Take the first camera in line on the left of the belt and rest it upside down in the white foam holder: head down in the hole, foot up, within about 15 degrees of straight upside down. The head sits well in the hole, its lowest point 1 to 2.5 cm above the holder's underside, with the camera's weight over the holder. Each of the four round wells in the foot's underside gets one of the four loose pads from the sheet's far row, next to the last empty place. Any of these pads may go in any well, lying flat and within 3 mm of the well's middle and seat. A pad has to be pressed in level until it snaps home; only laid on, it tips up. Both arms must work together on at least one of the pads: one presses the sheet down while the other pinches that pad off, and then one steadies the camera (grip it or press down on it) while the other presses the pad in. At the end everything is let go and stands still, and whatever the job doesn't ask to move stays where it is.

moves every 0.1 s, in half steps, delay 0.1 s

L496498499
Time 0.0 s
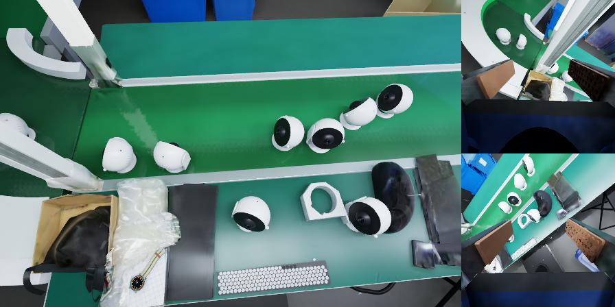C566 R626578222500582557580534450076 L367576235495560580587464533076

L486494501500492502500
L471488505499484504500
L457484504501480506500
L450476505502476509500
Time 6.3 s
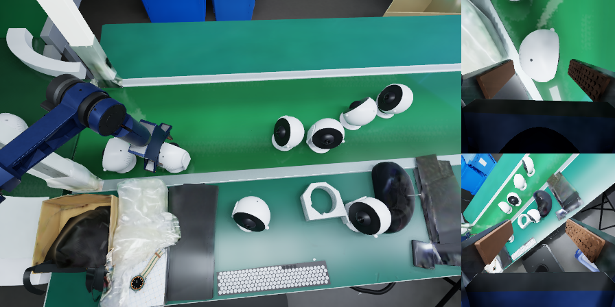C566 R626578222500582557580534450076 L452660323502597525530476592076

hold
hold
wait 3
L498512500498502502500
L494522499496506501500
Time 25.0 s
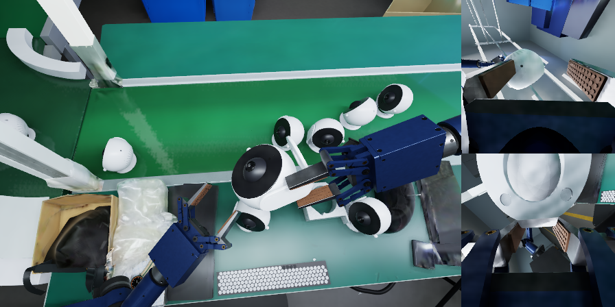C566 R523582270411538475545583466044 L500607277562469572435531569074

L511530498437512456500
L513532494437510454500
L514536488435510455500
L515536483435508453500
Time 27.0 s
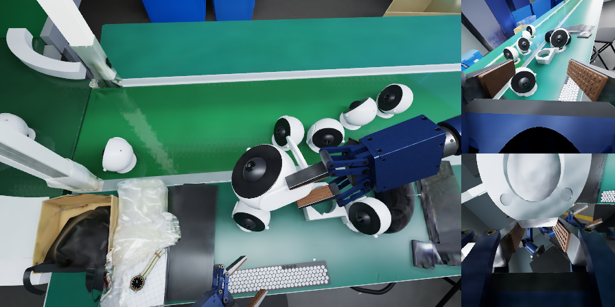C566 R523582270411538475545583466044 L517642239570543557555519419074

L505506472479498492500
L506504481487498494500
L502502490493498497500
hold
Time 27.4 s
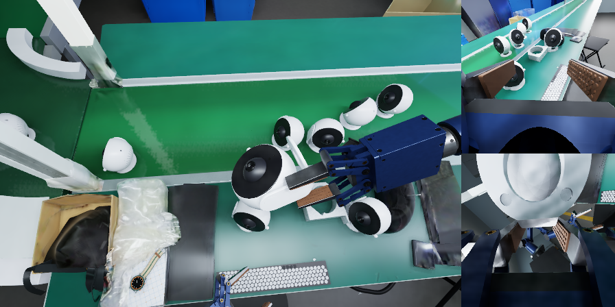C566 R523582270411538475545583466044 L518643234571546553557507418074

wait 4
R500504500
R503516496497500495490
R504532491492500486490
R506546487489500482490
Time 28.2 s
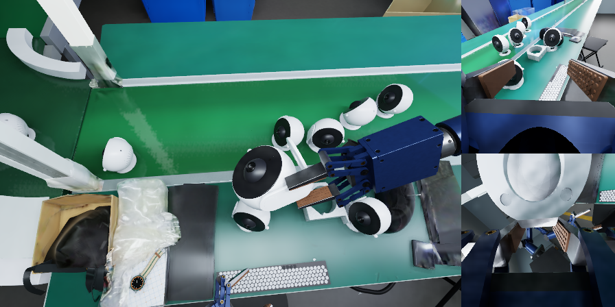C566 R524586270412541475548579463044 L518643234571546553557507418074

R512560482488500477490
R516572481487500471490
R520580481486502467490
R526586482485504463490
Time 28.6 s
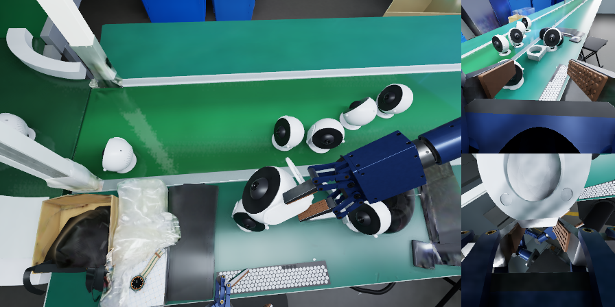C566 R527601266423556471563563455044 L518643234571546553557507418074

R534588484485506459490
R539590487488510457490
R544588492490512455490
R547586497492514454490
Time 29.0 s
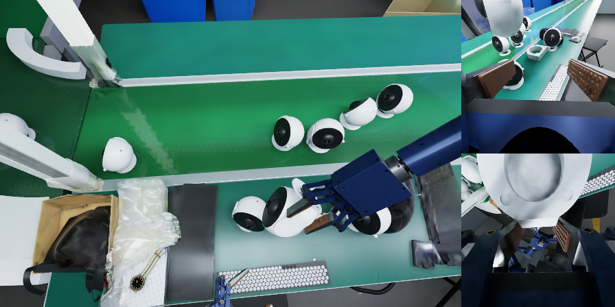C566 R536620264442576469575535444044 L518643234571546553557507418074

R550582503496516455490
R551574510498518455490
R552566516502520456490
R549556519506520458490
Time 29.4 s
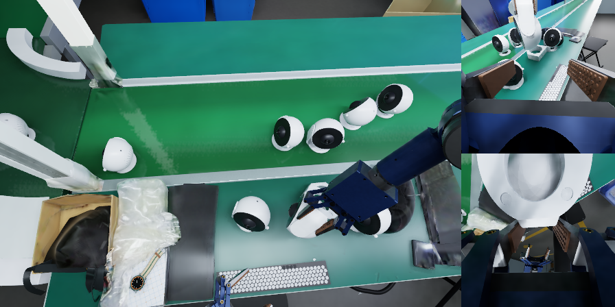C566 R548637266468591475573507432044 L518643234571546553557507418074

R550550526509520461490
R543540530512522466490
R539532534516522468490
R534524535518520471490
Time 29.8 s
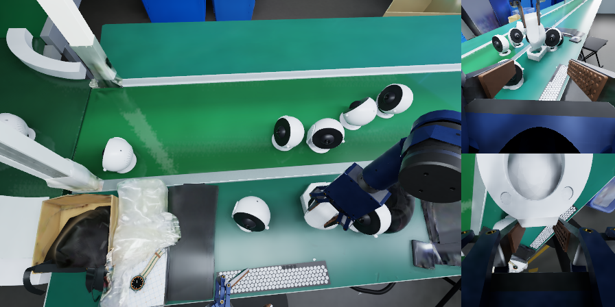C566 R558646273491599487560495420044 L518643234571546553557507418074

R528516534517520475490
R520512532518518481490
R517508532517514485490
R513504527514512488490
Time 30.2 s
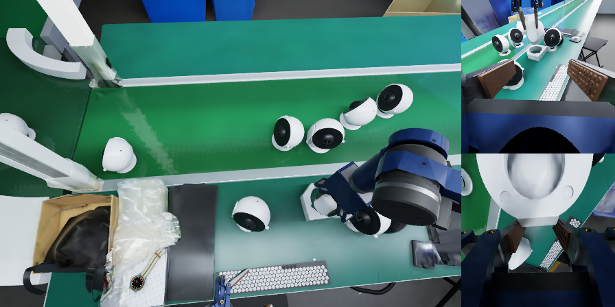C566 R563648280506600501548498412044 L518643234571546553557507418074

R509502520512510492490
R505500515509508494490
R502500509505504495490
hold
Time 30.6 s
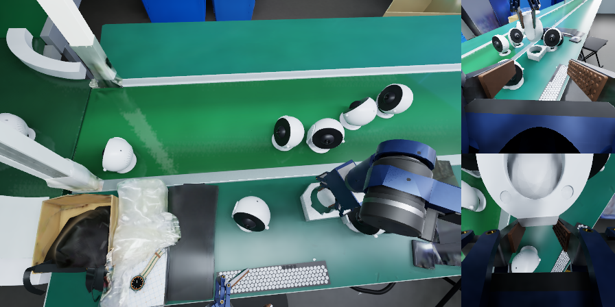C566 R564648284512599507543502410044 L518643234571546553557507418074

hold
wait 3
R500510500 L500500500500500500495
R500522500 L500500500500500500495
R500528498 L500500500500500500495
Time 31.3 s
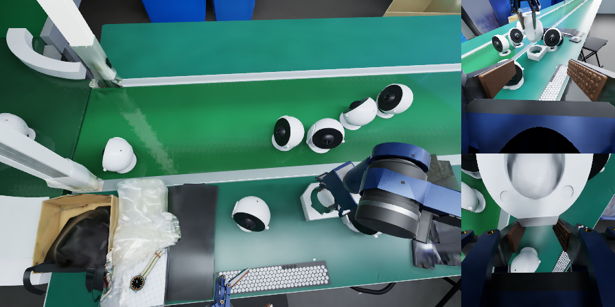C566 R565650284512599507543502410044 L518643234571546553557507418072

R500528498 L500500500500500500489
R500522500 L500500500500500500489
R498522500 L500500500500500500489
R500526500 L500500500500500500489
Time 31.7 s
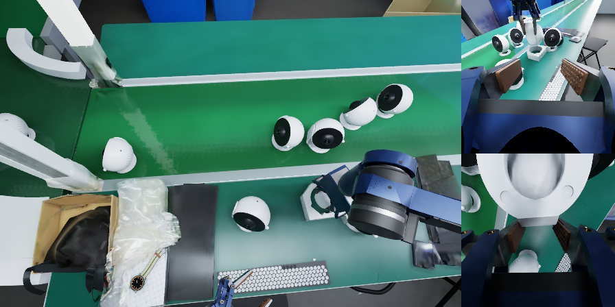C566 R564656284512599507543502410044 L518643234571546553557507418057

R500520498 L500500500500500500489
R500520498 L500500500500500500489
R500524500 L500500500500500500489
R500522500 L500500500500500500489
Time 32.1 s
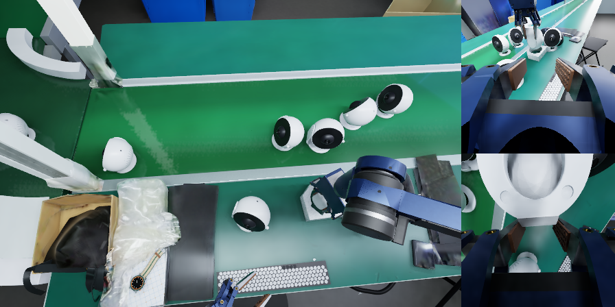C566 R564661283512599507543502410044 L518643234571546553557507418041

R500518500 L500500500500500500489
R500514500 L500500500500500500489
R500512498 L500500500500500500489
R500508498 L500500500500500500489
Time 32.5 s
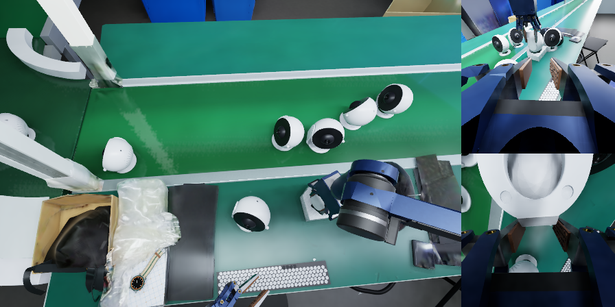C566 R564664283512599507543502410044 L518643234571546553557507418023

R500506500 L500500500500500500489
R500504500 L500500500500500500490
R500504500 L500500500500500500492
L500500500500500500494
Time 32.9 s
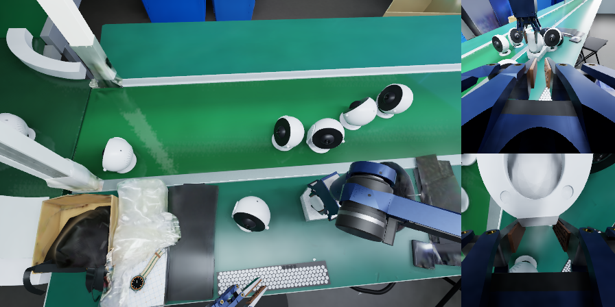C566 R565665283512599507543501410044 L518643234571546553557507418010

L500500500500500500495
R500502500500500500517
R500500500500500500517
R500500500500500500515
